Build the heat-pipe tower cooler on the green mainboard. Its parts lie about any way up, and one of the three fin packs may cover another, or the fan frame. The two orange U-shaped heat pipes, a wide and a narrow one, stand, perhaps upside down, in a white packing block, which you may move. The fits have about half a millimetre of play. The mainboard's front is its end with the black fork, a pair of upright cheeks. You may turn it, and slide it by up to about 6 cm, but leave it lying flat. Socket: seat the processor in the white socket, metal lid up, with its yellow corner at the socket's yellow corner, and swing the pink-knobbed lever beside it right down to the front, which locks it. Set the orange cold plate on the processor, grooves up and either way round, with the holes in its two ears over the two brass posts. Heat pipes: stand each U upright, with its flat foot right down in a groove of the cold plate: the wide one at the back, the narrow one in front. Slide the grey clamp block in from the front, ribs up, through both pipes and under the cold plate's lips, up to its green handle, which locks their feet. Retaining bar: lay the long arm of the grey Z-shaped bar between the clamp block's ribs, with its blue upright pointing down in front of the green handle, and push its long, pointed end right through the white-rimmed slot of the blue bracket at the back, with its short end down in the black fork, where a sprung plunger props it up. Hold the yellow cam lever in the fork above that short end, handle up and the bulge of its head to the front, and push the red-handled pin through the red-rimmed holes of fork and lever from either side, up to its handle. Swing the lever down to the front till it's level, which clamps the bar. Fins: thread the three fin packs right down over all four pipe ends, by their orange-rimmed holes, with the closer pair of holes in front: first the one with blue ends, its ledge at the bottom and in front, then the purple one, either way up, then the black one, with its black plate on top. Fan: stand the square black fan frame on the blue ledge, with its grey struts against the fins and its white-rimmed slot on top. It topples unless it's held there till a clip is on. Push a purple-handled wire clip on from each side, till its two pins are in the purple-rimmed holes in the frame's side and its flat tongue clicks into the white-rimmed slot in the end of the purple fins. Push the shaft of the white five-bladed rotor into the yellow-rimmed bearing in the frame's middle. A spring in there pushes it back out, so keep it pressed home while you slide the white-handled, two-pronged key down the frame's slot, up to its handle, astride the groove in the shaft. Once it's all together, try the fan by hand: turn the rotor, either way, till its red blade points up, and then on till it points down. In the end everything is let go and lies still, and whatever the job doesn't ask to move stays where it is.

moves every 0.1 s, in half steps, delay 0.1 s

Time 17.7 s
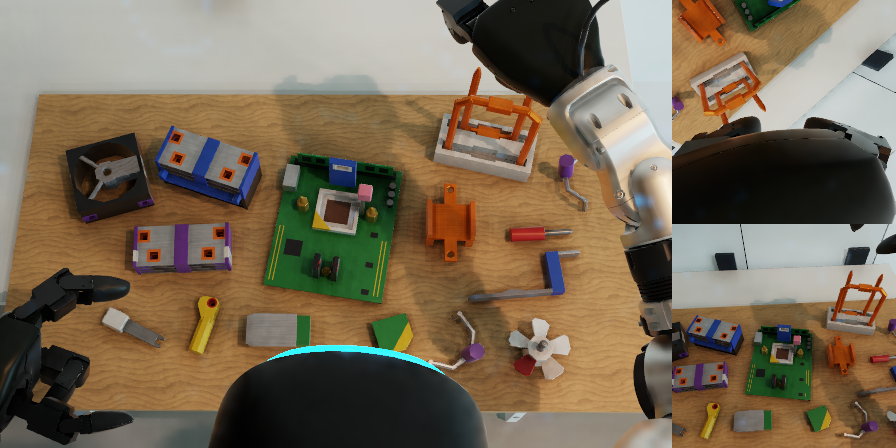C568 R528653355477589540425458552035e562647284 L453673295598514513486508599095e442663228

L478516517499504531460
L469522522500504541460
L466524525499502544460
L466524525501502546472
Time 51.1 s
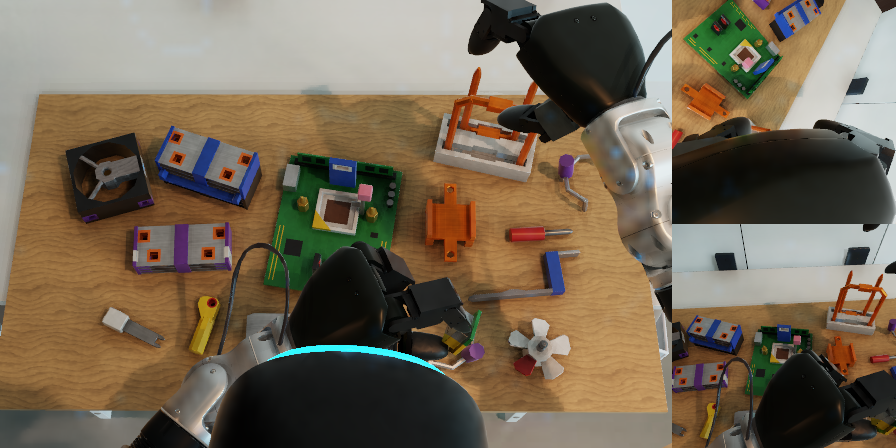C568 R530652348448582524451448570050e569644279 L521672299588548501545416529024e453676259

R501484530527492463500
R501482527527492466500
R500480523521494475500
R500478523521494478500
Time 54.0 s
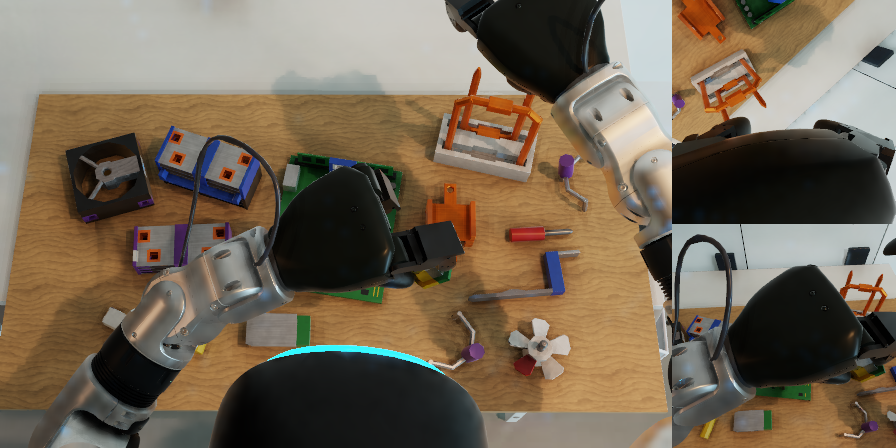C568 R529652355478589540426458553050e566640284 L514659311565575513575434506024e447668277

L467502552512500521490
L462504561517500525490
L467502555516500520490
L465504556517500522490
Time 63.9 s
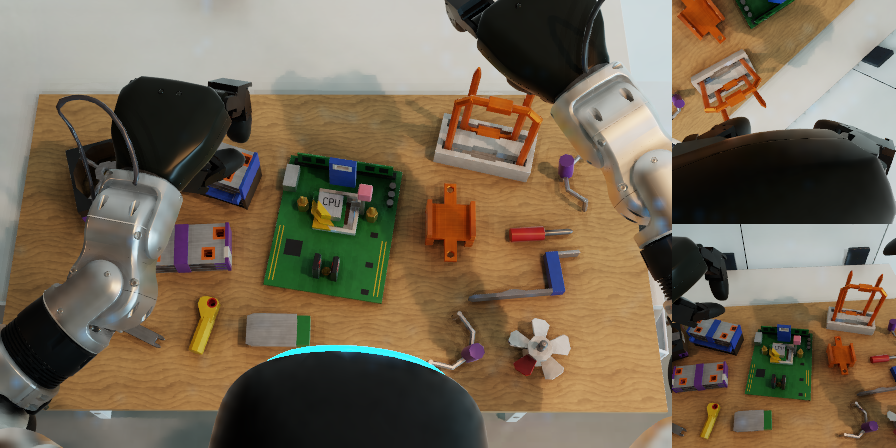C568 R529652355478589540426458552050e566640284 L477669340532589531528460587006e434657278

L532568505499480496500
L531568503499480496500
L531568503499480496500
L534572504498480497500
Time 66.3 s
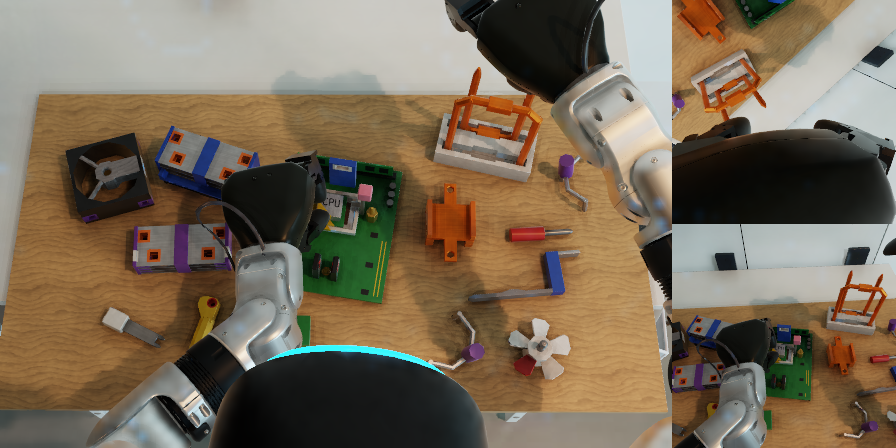C568 R529652355478589540426458552050e566640284 L492703341534588533498465594006e458672276

L505500496
hold
hold
hold
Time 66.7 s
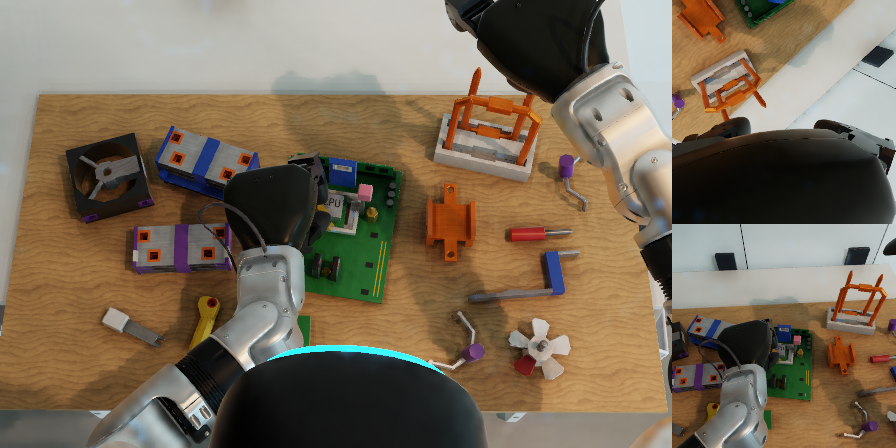C568 R529652355478589540426458552050e566640284 L492703341534588534500464593006e459672276

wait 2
L503502500
L507504499
L507506499
L506508501
L506510501
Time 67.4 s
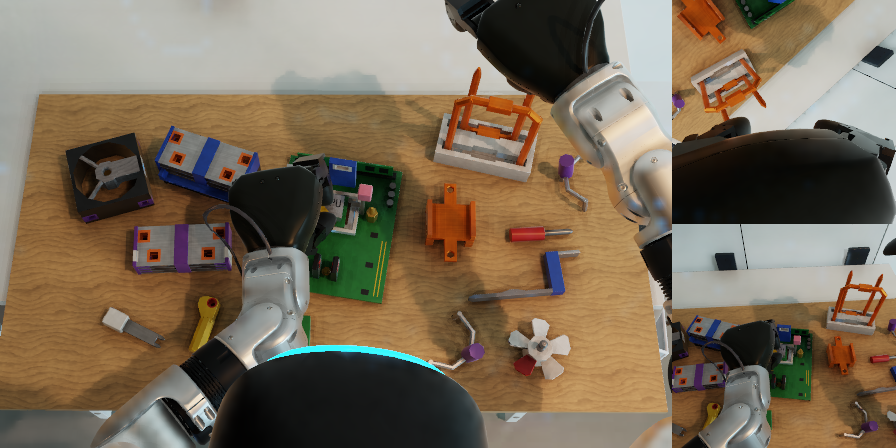C568 R529652355478589540426458552050e566640284 L494703341534587535500463593006e459673276

L507512499
L509512498
L510512497
L509512498494500499500
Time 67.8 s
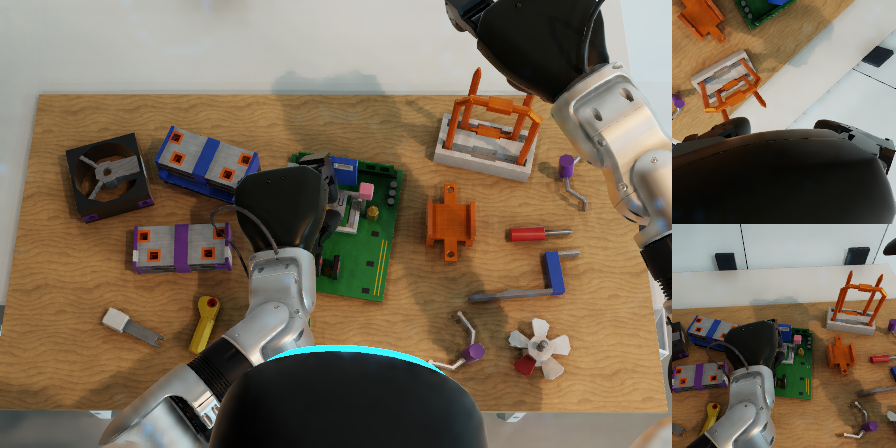C568 R529652355478589540426458552050e566640284 L495704342534587536500462592005e461673276

L509512498494500499500
L509512498494500499500
L509512498494498499500
L509512498493498501500
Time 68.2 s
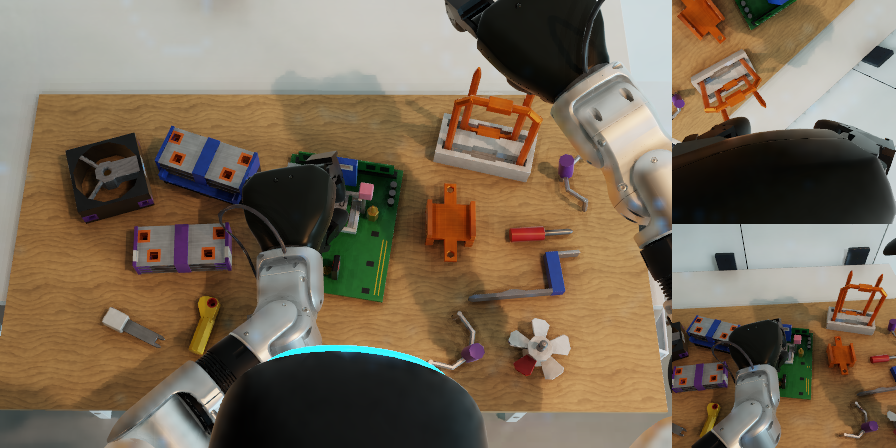C568 R529652355478589540426458552050e566640284 L497704342534587536500462592005e463672277

L509512498493498501500
L506510498
L507510499
L504510499
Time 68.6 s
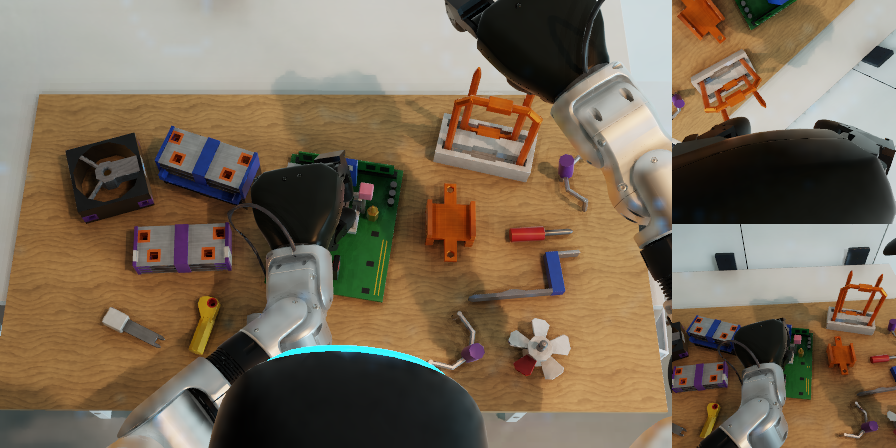C568 R529652355478589540426458552050e566640284 L499704342534587535499463593005e464672278

L502510496
L499506496
L499502496
L498494497
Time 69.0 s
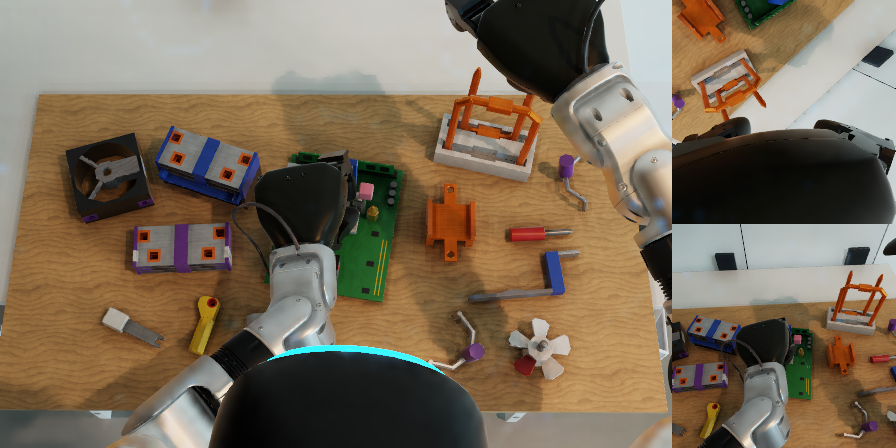C568 R529652355478589540426458552050e566640284 L499704342534587535499463593005e465672278

L498486497
L492476496
L485470497
L482468497
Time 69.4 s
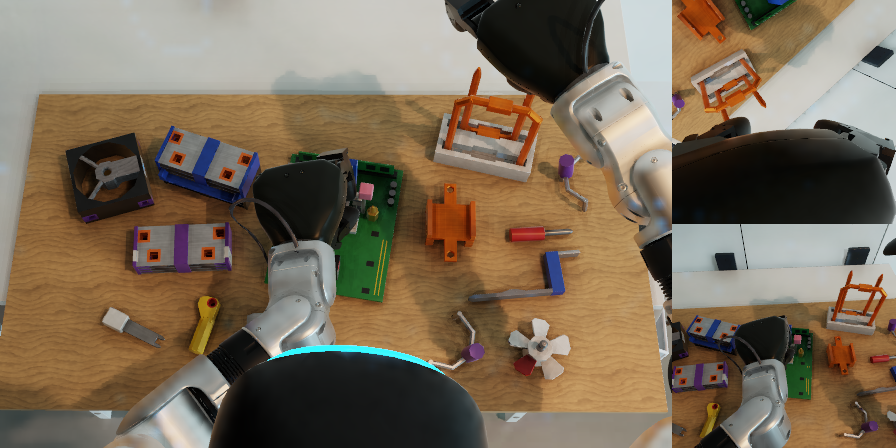C568 R529652355478589540426458552050e566640284 L499702342535588533499465594005e464672278

L481468495
L488480497
L496490498
hold
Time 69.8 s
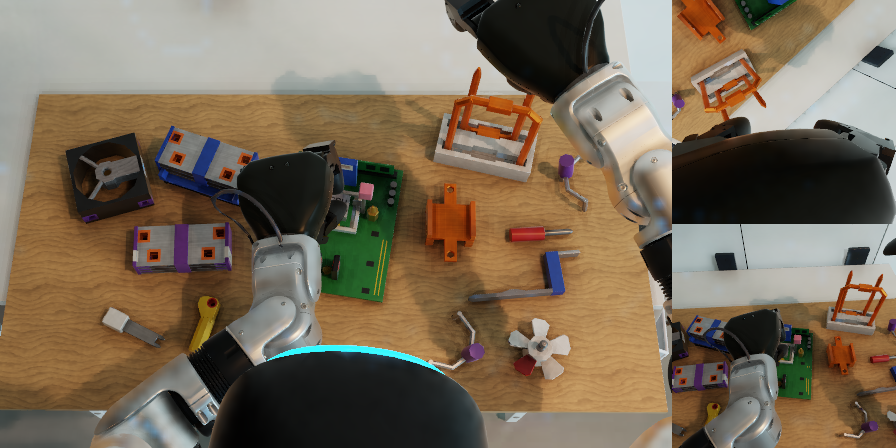C568 R529652355478589540426458552050e566640284 L496697341534588533499465594005e460672278

hold
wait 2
L496492501501502502500
L497484502502502503500
L495486504507510515500
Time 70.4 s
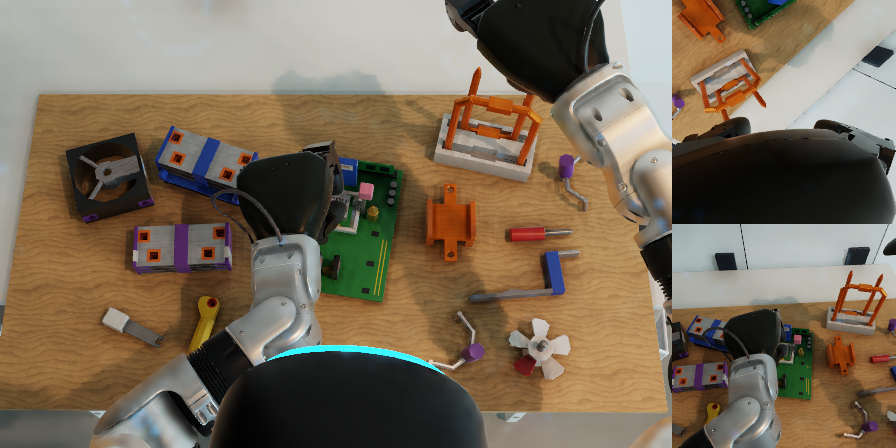C568 R529652355478589540426458552050e566640284 L496696341534588533500465594005e459671279

L491492505510516525500
L489500506512522531500
L492502506512524531500
L492506506511524532500
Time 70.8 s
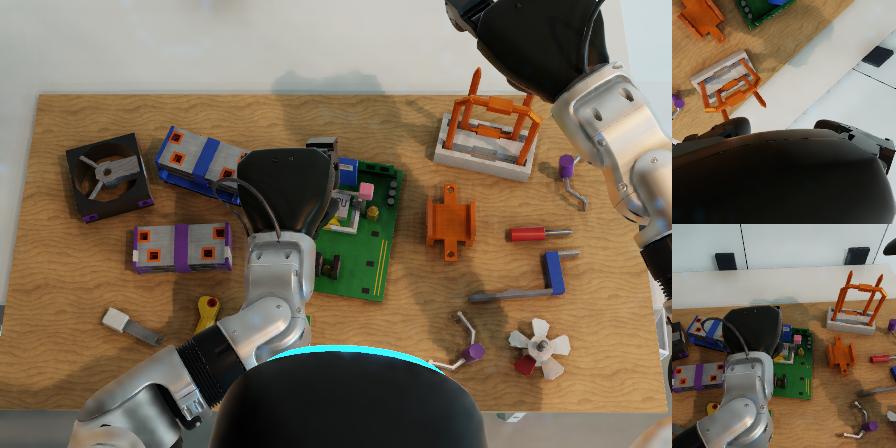C568 R529652355478589540426458552050e566640284 L495695342525590535514461591005e456670280

L487508506512522534500
L487508506512522534500
L486508508512522534500
L486510508512522534500
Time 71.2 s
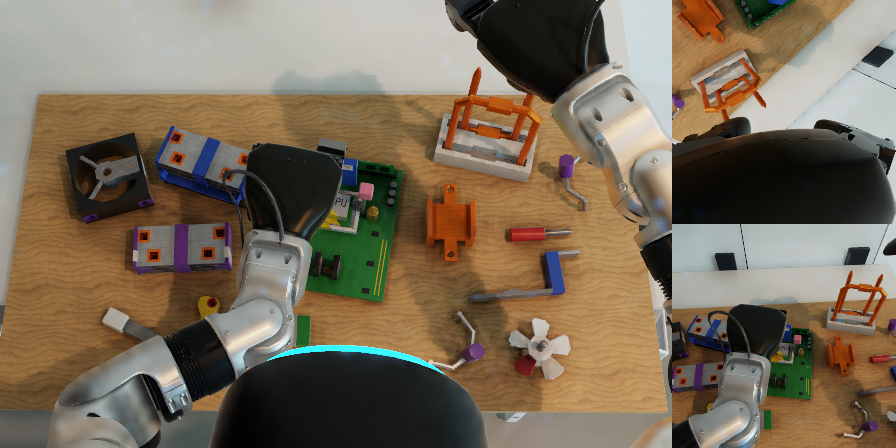C568 R529652355478589540426458552050e566640284 L493696342512591539535459584005e453667282

L485512510512520534500
L483514508512520531500
L485514510512518528500
L486512508510512522500
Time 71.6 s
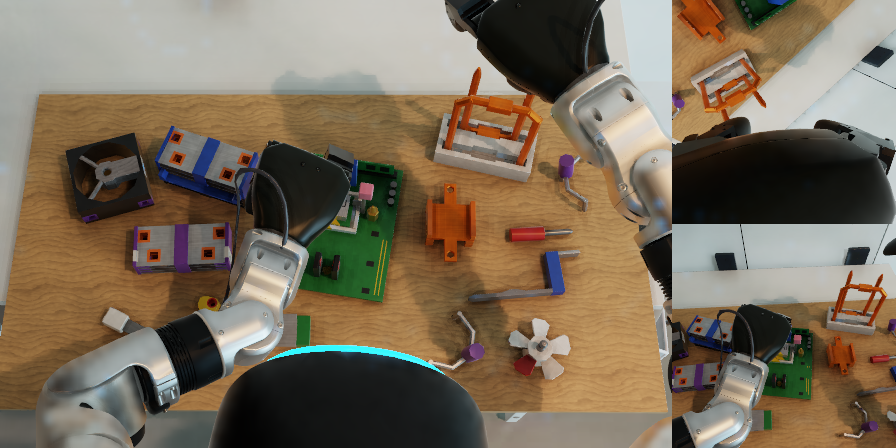C568 R529652355478589540426458552050e566640284 L491699343499589545556463574005e451665284

L491512507506506513500
L492510509502502506500
L492510509
L495512507
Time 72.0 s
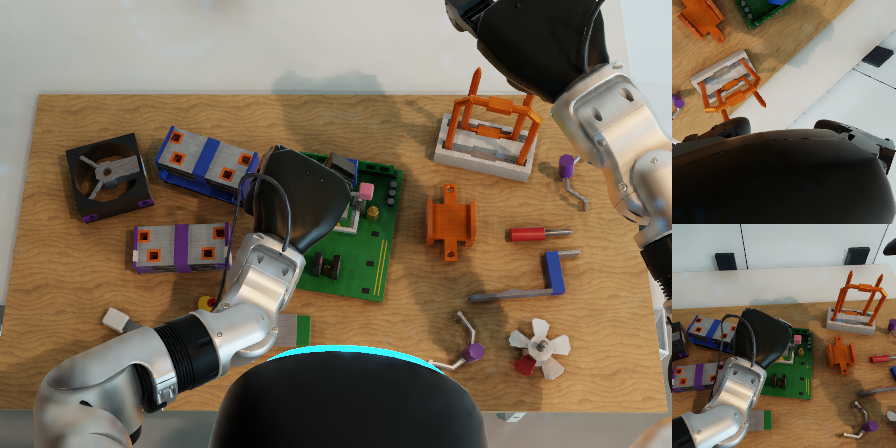C568 R529652355478589540426458552050e566640284 L491702343495588547561465571005e451665284

L495510507
L494506505
L492502506
L494500505
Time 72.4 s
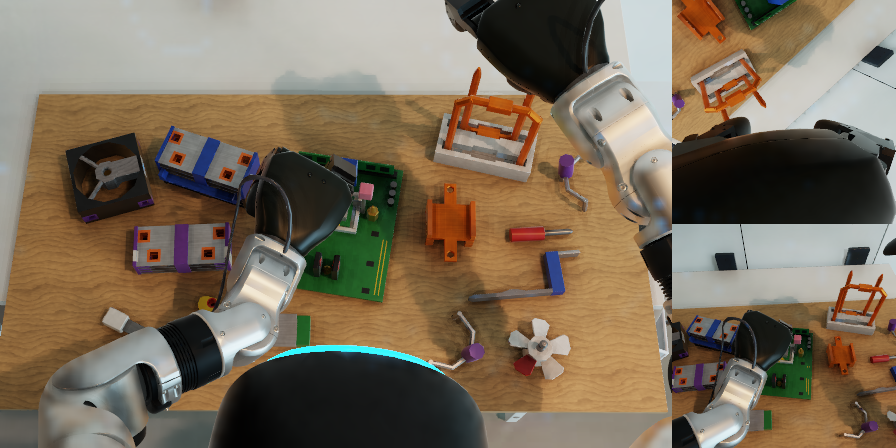C568 R529652355478589540426458552050e566640284 L491703343495588547562465571005e452666284

L494500505
L494500505
L494500505
L497498502
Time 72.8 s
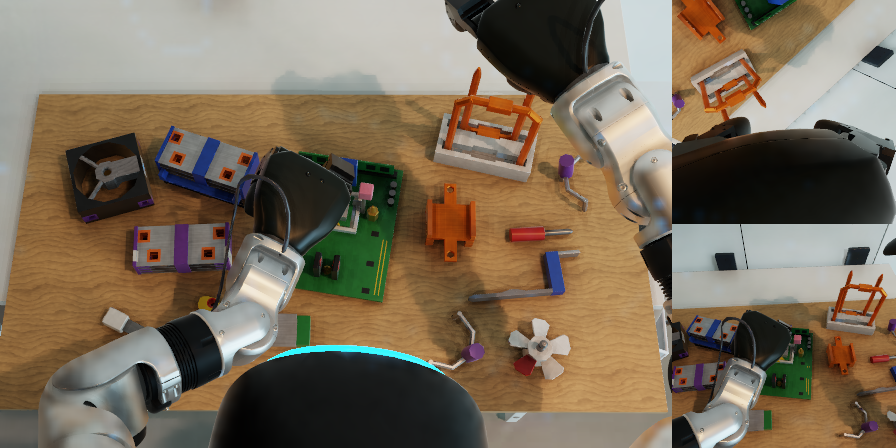C568 R529652355478589540426458552051e566640284 L490703344495588547561465571005e452666284

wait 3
L501504502
L501508502
L502508503
L505504503501500502500
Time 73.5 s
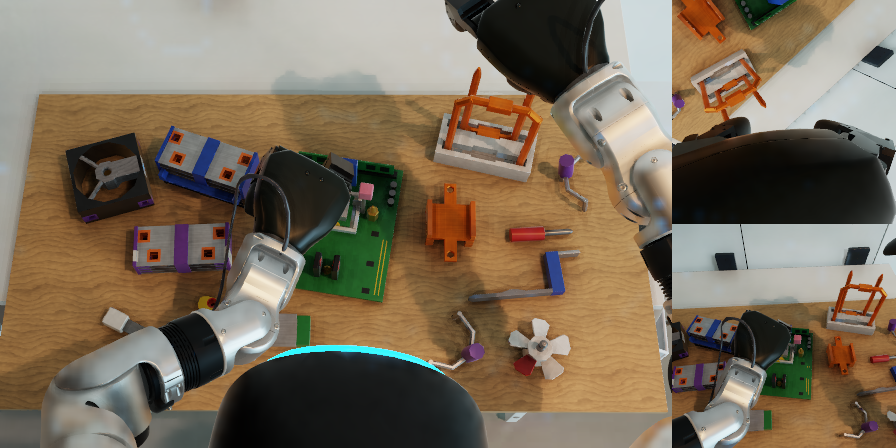C568 R529652355478589540426458552051e566640284 L491704344495588547560465572005e453666284

L508502504
L511500504
L511498504
L511498504
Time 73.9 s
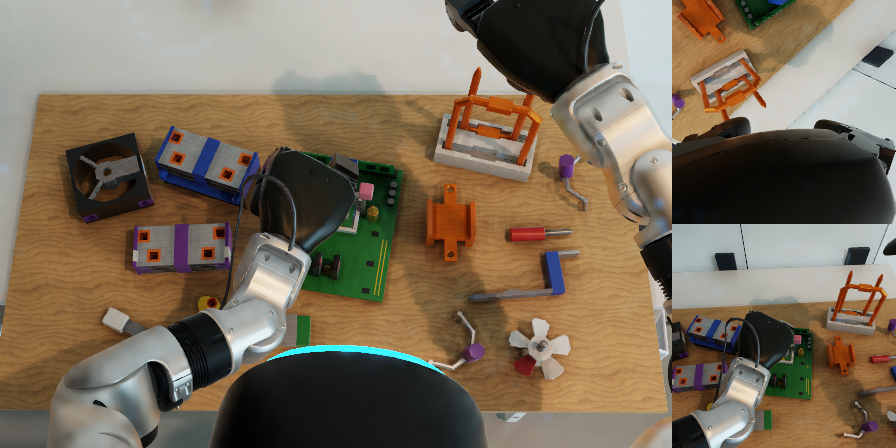C568 R529652355478589540426458552051e566640284 L492704344496588547560465572005e454666284

L507498505
L502500503
L497500500
L496498498
